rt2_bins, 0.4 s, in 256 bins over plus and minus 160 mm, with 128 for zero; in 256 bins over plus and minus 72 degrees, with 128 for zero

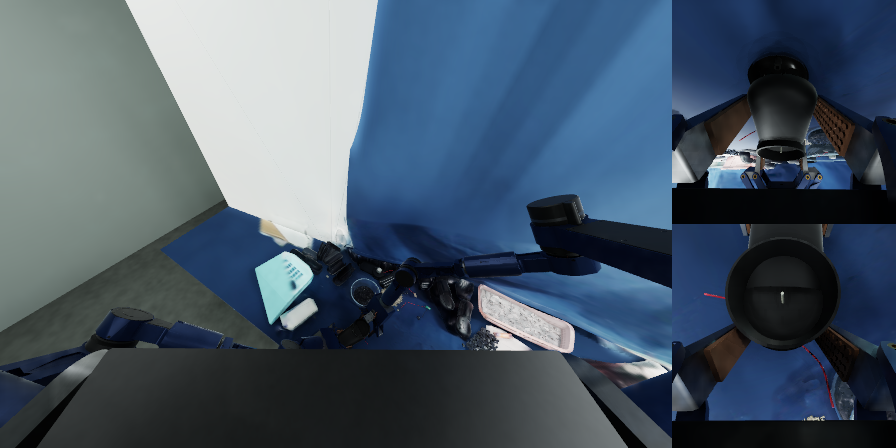R 274 -129 41, -17 30 -94, 87 50 0, 62. L 228 -43 40, 27 -49 -83, 87 48 0, 62. Base. Camera 20 1 896, 71 -1 -70, 0 -100 1

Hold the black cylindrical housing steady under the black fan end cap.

0 128 128 128 128 128 128 79 128 127 123 128 128 128 80 128 128 128
